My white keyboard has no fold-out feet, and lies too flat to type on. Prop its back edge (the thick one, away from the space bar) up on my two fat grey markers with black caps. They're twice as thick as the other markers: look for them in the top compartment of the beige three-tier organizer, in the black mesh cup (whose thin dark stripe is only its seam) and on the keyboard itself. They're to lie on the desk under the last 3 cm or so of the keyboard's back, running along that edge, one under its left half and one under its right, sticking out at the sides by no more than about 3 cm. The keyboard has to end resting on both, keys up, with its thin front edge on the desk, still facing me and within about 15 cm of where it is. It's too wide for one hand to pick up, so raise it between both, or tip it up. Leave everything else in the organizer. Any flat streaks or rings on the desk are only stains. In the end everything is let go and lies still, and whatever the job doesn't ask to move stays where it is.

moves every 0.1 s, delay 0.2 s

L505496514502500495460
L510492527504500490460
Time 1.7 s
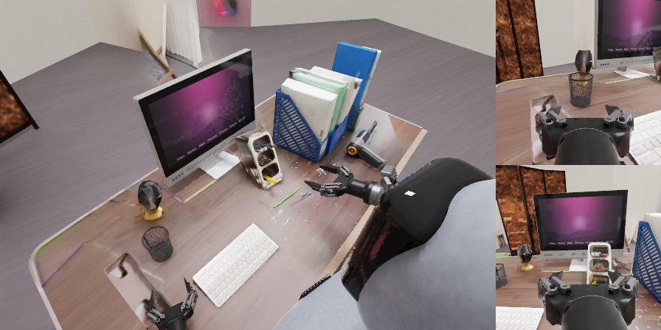C544 R548659404426526562564502576090e643670283 L440697333461528588591496542090e510673187

L512487535505500488460e481520522
L507491522503500493468e473511508
L509491523503501494480
L512492529504500490491
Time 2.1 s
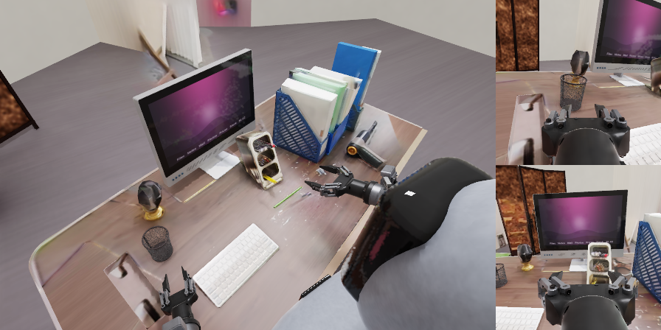C544 R548659404426526562564502576090e643670283 L444695342464529589589482542043e508678193

L513489534505500488500e484519528
L508494521502500493500e474509511
L509494521501501494500
L513494528503501489500
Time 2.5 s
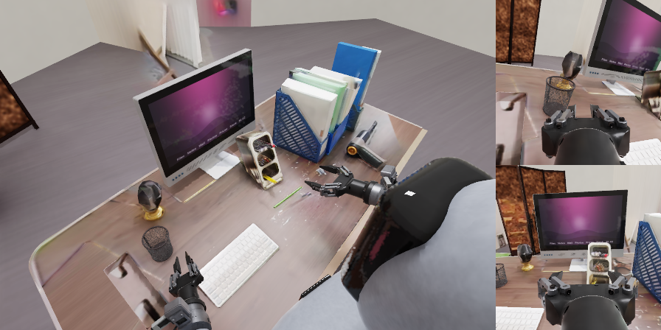C544 R548659404426526562564502576090e643670283 L448691354468529590586468541029e502684202

L514490534504501488500e490515532
L508495520502500493500e478507514
L509494520502501494500
L514495527502501490500
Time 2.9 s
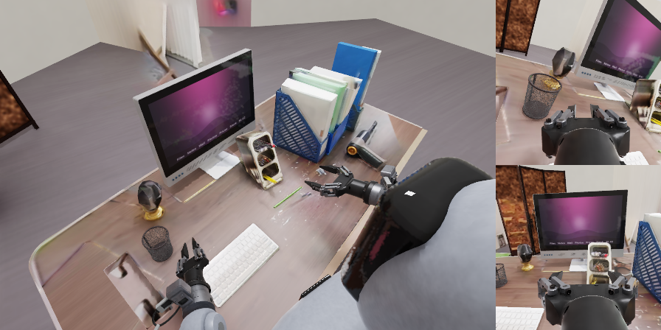C544 R548659404426526562564502576090e643670283 L453688364473530591580455539029e499689212

L515491533503501488500e494511534
L516491532502501487500e488509533
L516492532502501489500
L517491532502501489500
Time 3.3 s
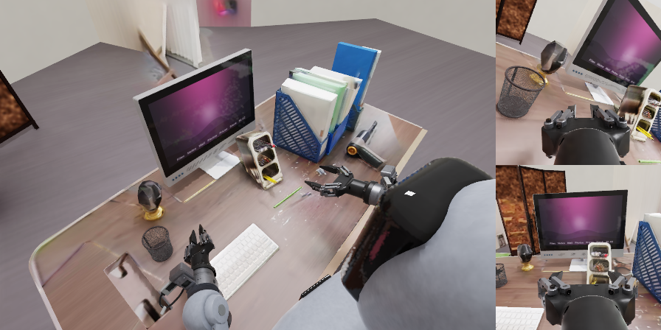C544 R548659404426526562564502576090e643670283 L458686374479531593573442536029e496692221

L518493531501501488500e495505533
L518492532502501487500e488503532
L517493531501501489500
L518494530500501488500
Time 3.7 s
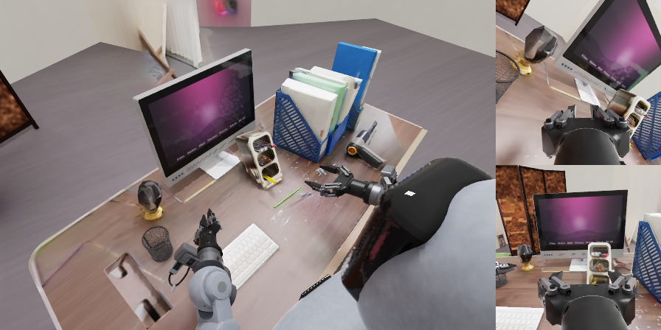C544 R548659404426526562564502576090e643670283 L465683387485532594562429534029e496694235

L520492531501502488500e494500532
L518493529501501488500e481498527
L518495529499502489500
L520495530499502489500
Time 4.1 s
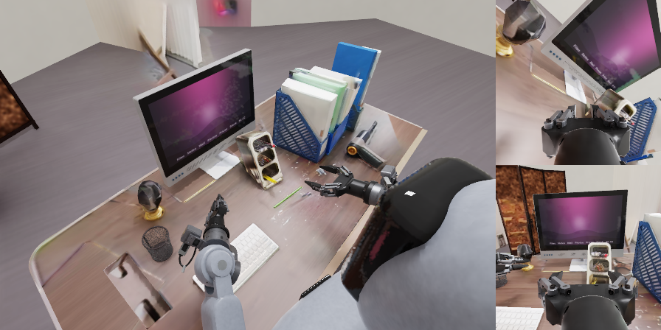C544 R548659404426526562564502576090e643670283 L474679400494533594546417532029e494694249

L519493529500501489500e479495527
L521495528499502489500e476493526
L521496528498502490500
L520495527499502490500
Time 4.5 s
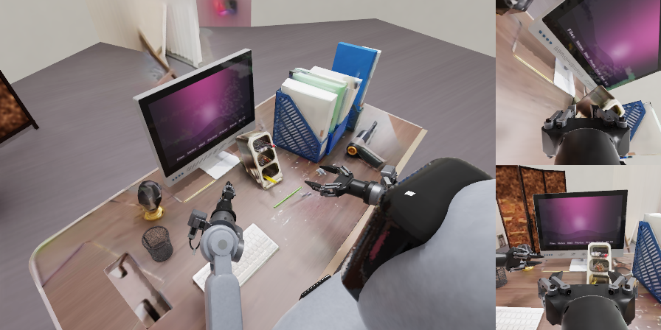C544 R548659404426526562564502576090e643670283 L482677412502534594532411532029e487692260

L522495527499502489500e480489527
L522496528498502489500e475487528
L521496527497502491500
L521497526497502490500
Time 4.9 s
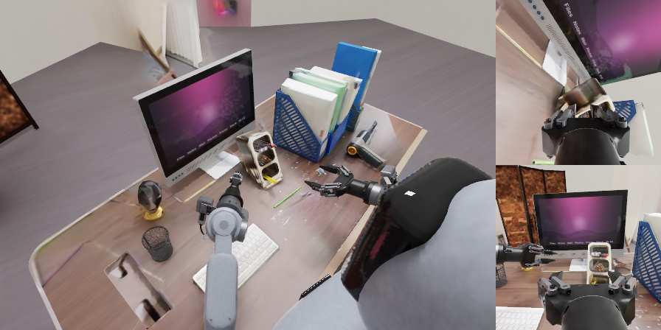C544 R548659404426526562564502576090e643670283 L492674423511534593517407532029e480688271

L523496526497503489500e480482527
L520497524497502491500e478481525
L510498515498501496500
L510500512499501497500
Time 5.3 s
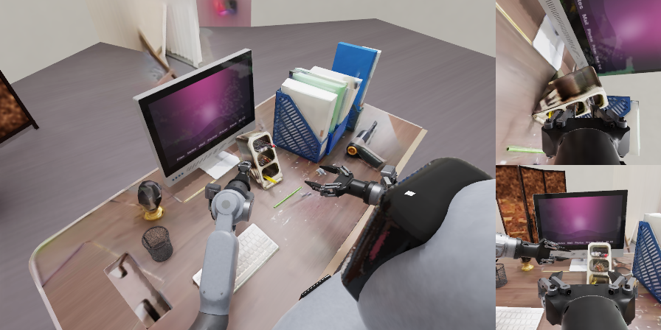C544 R548659404426526562564502576090e643670283 L500673432518536592504407536029e474683281

L511499512499501495500e491489513
L512498512498501495500e487487514
L506499510498501497500
L506500508
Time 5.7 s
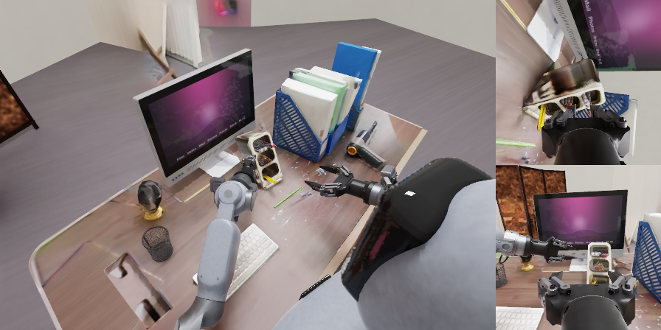C544 R548659404426526562564502576090e643670283 L505672437522536591498407537029e470679286

L506500506499501498500e488490507
L506499506499501497500e483488508
L502499506
L504500506499500499500
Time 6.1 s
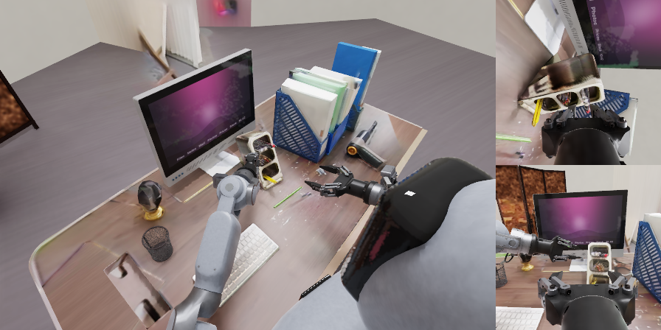C544 R548659404426526562564502576090e643670283 L508672440525537589495408539029e467675290

L505500505499500498500e487489506
L502499503e486490504
L497501501
hold
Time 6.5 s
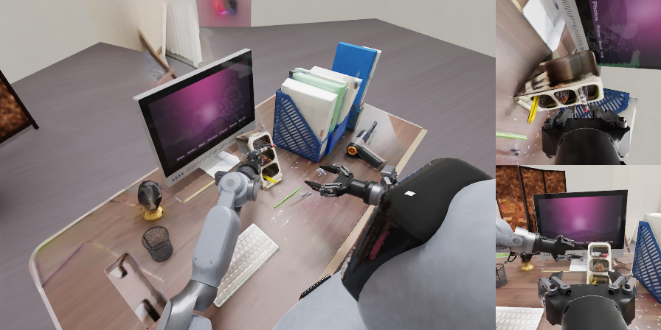C544 R548659404426526562564502576090e643670283 L510671442526537589493409540029e464671293

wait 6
L502503512
L503506521500501500500
L504505518e494484515
L502505515e489483512
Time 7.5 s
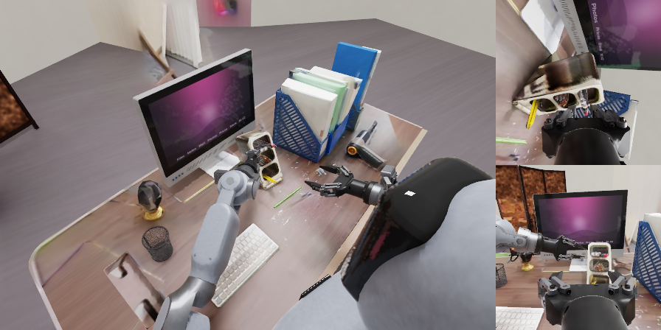C544 R548659404426526562564502576090e643670283 L509672445526537589493409540029e463669295

L500506514
L501506511
L504503507e494489507
L503502507e490486507
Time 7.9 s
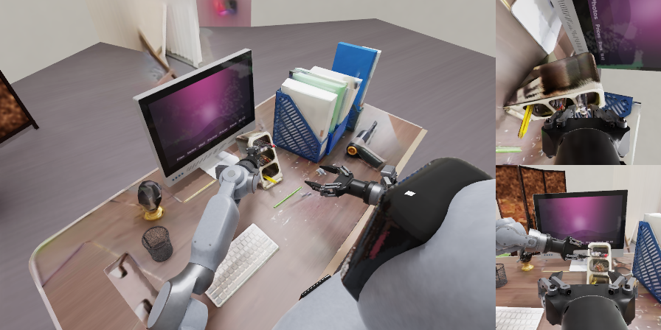C544 R548659404426526562564502576090e643670283 L510674451526537589493409540029e461664300

L500503507
L500504506
L503503506
L504502507e494487507
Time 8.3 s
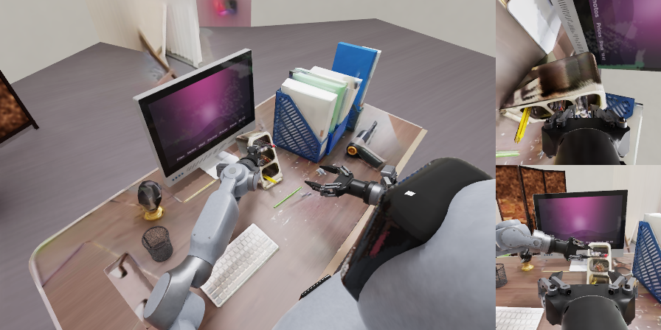C544 R548659404426526562564502576090e643670283 L510676454526538589493409540029e459660303

L502501505e491486506
L498500502
hold
hold
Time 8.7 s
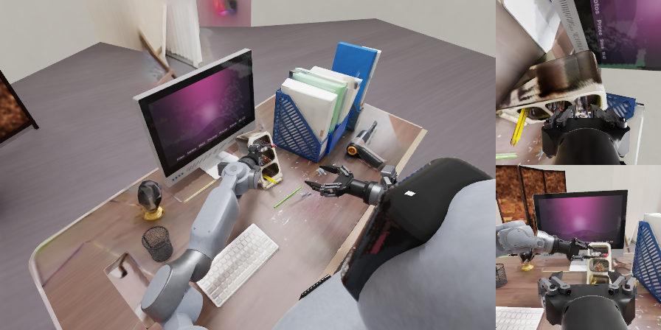C544 R548659404426526562564502576090e643670283 L511676456527537589493409540029e459657305

hold
hold
L501500500500500500471
L501500500500500500471
L501500500500500500483
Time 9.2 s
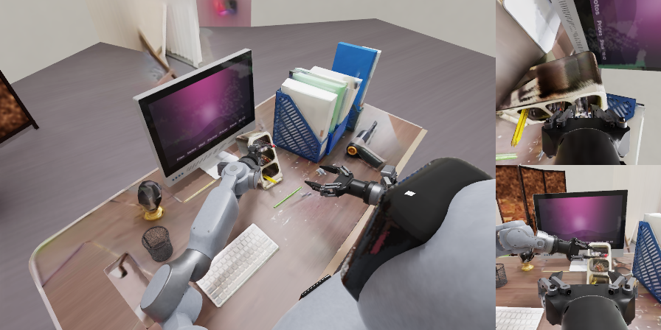C544 R548659404426526562564502576090e643670283 L511676456527537589493409540018e458657305

L501500500500500500483
L501500500500500500483
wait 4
R500500500500500500460 L507492489
R500500500500500500460 L514484478
R500500500500500500460e516484502 L514484482
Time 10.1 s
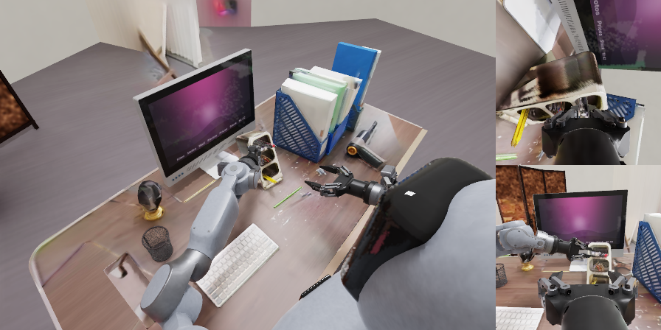C544 R548659404426526562564502576085e643669283 L511676456526538589493409541018e458657304

R500500500500500500464e521479503 L516486481
R500504499499500499476 L516487475
R500502499500500500487 L522485471e488501491
Re513484503 L515489482e489497495
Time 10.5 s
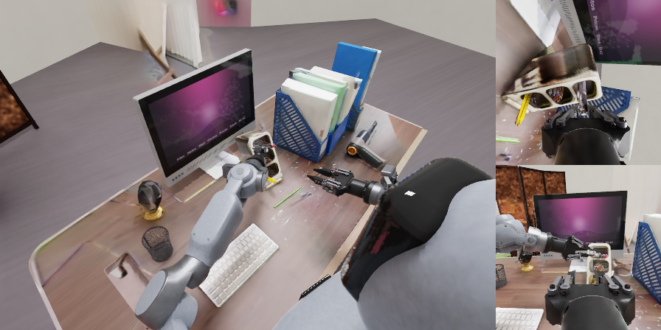C544 R548659405426526562565502576029e648664284 L517670446526538589493409541018e455658301

Re517480505 L514489482
R500503499 L514486476
L521483471
Re510487504 L514490481
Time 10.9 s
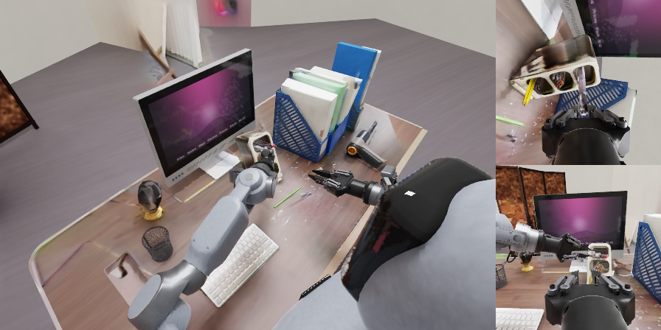C544 R548659404426525562564502576025e652660285 L522666439526538589493409541018e452658299

Re513484505 L502498478502506504490
R501502500 L491505470503509509490
L491504476503506507490
L490506479503508508490
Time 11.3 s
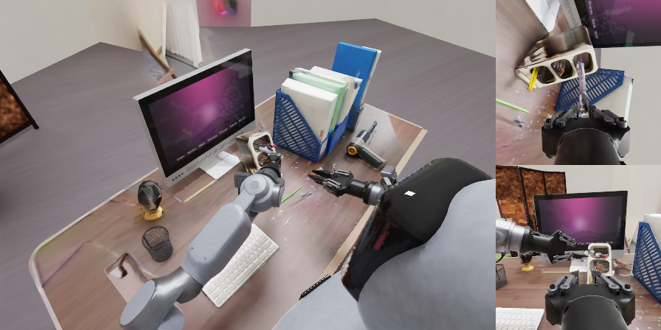C544 R548659404426525562564502577025e655656286 L526663429529537588499408539018e448658295

Re509487504 L483511477504511511490e470489476
Re511485505 L481510485502506508490
R500502499 L484508485503507508490
L483510479504512511490
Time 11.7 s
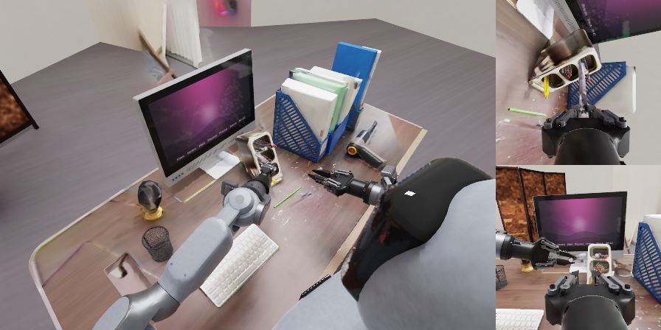C544 R548658405426525562564503576025e657654286 L520667421535538586515407535018e437656286

L481510485502507509490
R495501507497501497500e508490521 L483508485503507508490
R490503514494502494500e512485540 L483510479504511511490
R490501509496500495500 L480511485502506508490
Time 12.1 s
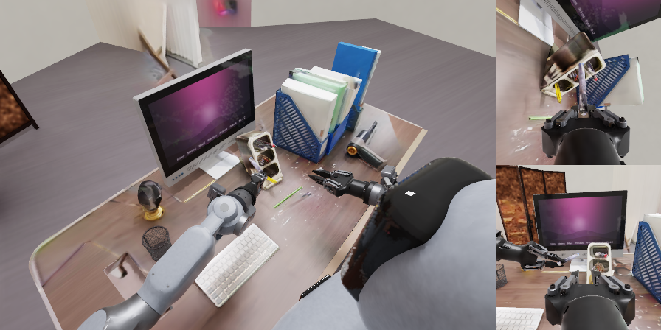C544 R548659405426527562565503576025e658651289 L514671414540539583531409528018e430652279

R490500509496500496500 L484507485503507508490e490497481
R490503514494502494500e508479543 L482511479504511511490e488495476
R491500511497501496500e510472536 L482510485502506507490
R492503510496500495500 L483509485502507508490
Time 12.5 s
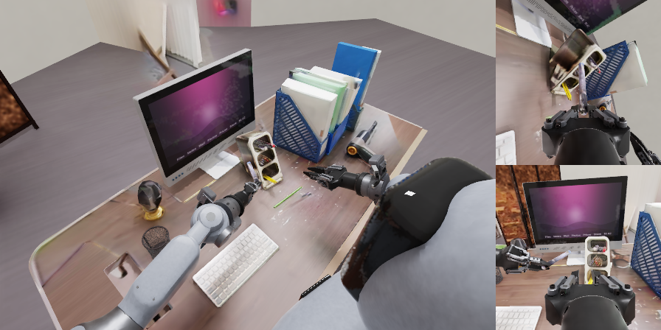C544 R543660411431538561568504574025e661646305 L506676405546541578549414516018e423648270

R492505515494502494500 L483511479504511511490
R492500512497501496500e503472534 L481509486502506508490
R492501510496501496500e502463535 L483510484502507508490
R492505514494502493500 L481511479504511511490
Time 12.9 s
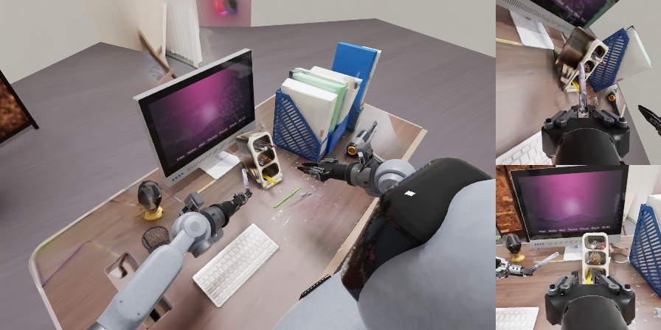C544 R540660415434546559569505573025e663635321 L499681399549545575560421508018e419644262

R493501512497501495500 L481511485502506508490
R493502512496501495500 L482510486502507508490
R491504515493502494500e488458539 L480512480504511511490
R493500513497501495500e490466529 L479510486502506508490
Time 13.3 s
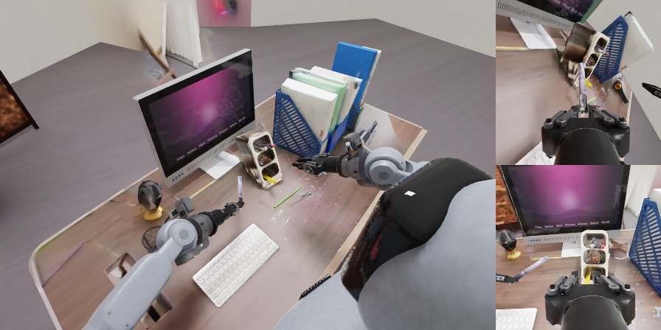C544 R537662419439554557570505571025e662623333 L494684392552547571569428497018e416641257

R494501514497502495500 L482510485502506508490
R492504515494503494500 L480512480504510511490
R494500513497501495500 L482510485502506508490
R494502513496501495500 L482510485501506508490e493480492
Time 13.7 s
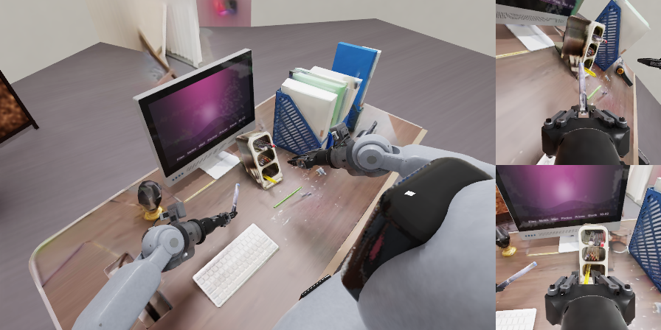C544 R532663425445565554573505568025e656607347 L486690384555552566579441482018e414635251

R491504515494502494500 L479512480503511511490e492476490
R494501514497502496500 L480510486502507508490
R495501515496502496500 L481511485502506508490
R492503516494503494500 L479513479503510511490
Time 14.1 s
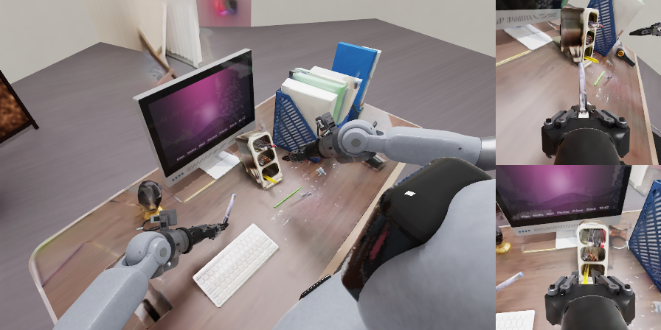C544 R529663429450571550574504567025e648595356 L480693378555556562582450472018e411630247

R493498515497502495500e475468515 L481509485502506508490
R494501514496501495500e474469512 L481508486502506508490e497485493
R493503516494502494500 L479512480504510510490e497483491
R495500514497502496500 L481510485502507508490
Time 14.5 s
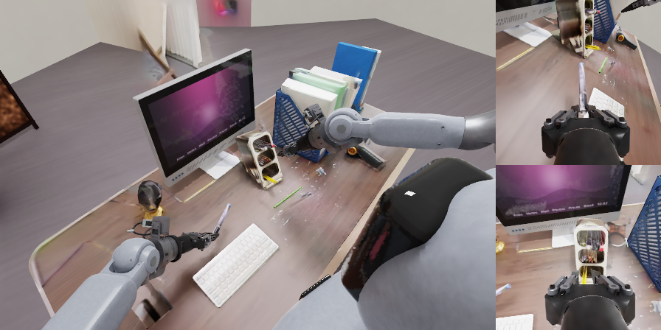C544 R526664433456577546576504565025e639585363 L473698371554561558584462461018e410626243

R494501514497502496500 L481511485502506508490
R491503515494502494500e460470511 L479511481504510511490
R492499514496501496500e465470507 L482510484502506508490
R497499516497502495500 L484508487502506507490
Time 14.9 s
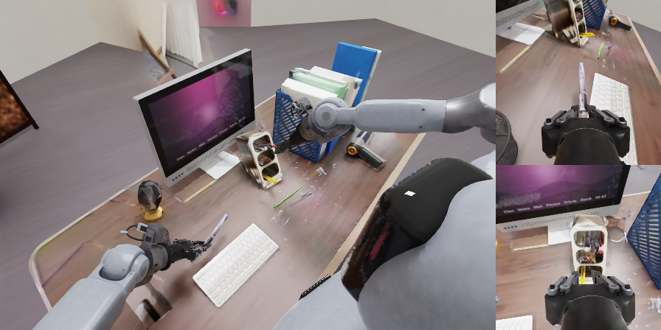C544 R523666438463584541578504563025e628576367 L466703364553566554582476448018e410622240

R497503514496503495500 L483509484502508508490
R493501514497502496500 L481509485502506508490
R497500509498501497500e476483500 L489504492501503505490
R497499507498501498500e475481498 L492503493501503503490
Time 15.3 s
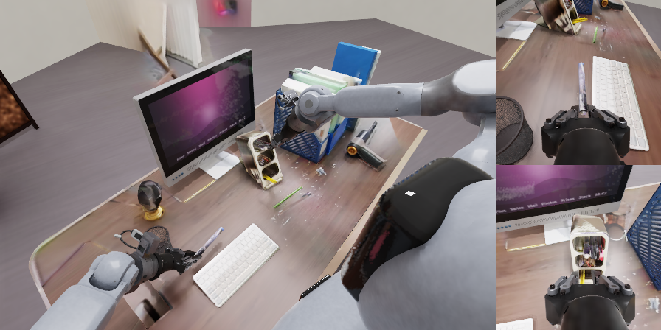C544 R520666444471589536580502560025e613567370 L458707357550571550577489438018e409619236

R499499509498501497500 L492504492502504504490
R500500509498501498500 L490505492501503504490
R498501506499501498500 L492503494501503503490
R498501505e480488497 L493502495501502503490
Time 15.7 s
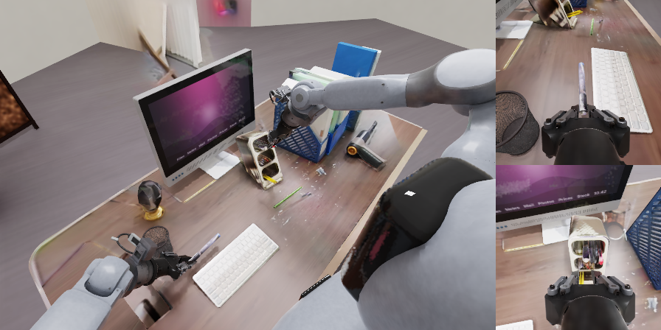C544 R518666446473590534580501560025e605562371 L456709354549572549575494434018e409618234

R497500504499500499500e478486496 L492503495500502503490
R502499506499501498500 L494502495501502502490
R501499506499501498500 L494502496501502502490
R499500504 L494503496
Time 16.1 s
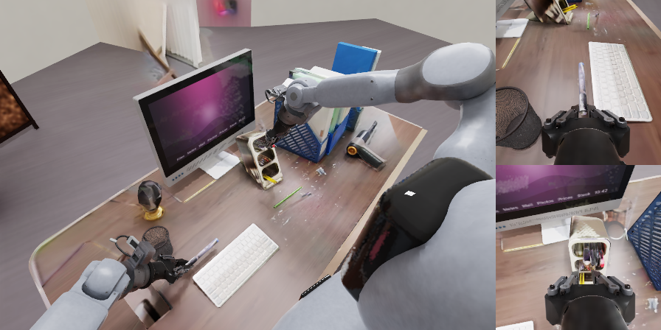C544 R517666447475591532581501559025e598559371 L453710352548573548572498431018e410618233

R500501502e490495498 L497501498
R500500501e492495497 L497500499
R502499501 L498499500
hold
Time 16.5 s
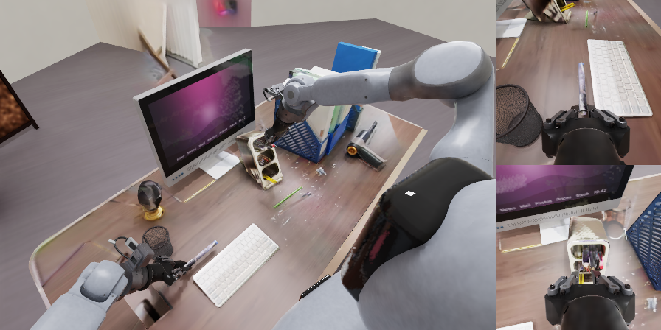C544 R516667448476592531581500559025e595558371 L452711351548574547571499430018e410617232

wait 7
R494509506 L499505497500497501490
R490516510 L498509495500494501490
R492515509 L502508494500495499490
R493512508 L504509496
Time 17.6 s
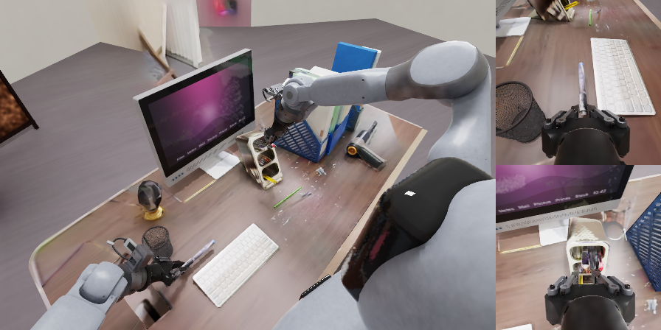C544 R515670450477592531581500559025e592559371 L450712351544574550575500433018e410617231

R493510508e482502503 L503509498
R494510506e482501502 L502509499
R498508506 L502508500
R499508505 L502507500
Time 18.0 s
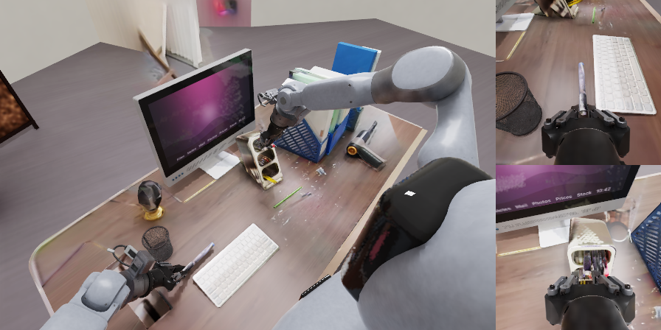C544 R512674452476592531580500559025e587561373 L451715350544574551576500435018e410618230

R497507504 L502507499
R497505503 L502505500
R497505503 L502504500
R496505503e490501501 L502504500
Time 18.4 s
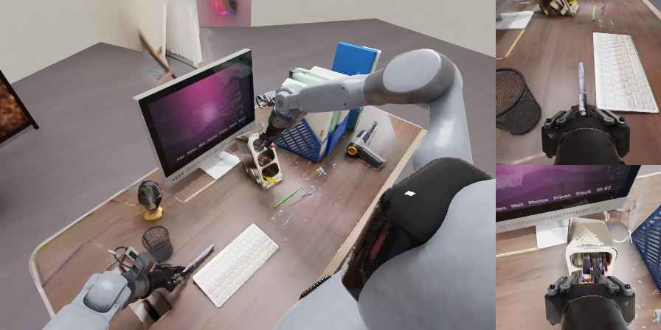C544 R511677454477592532581500559025e584562374 L451717350544574551576500435018e410619231

R496504503e489500500 L502504500
R500502502 L502503499
R501501502 L502502500
L502502500
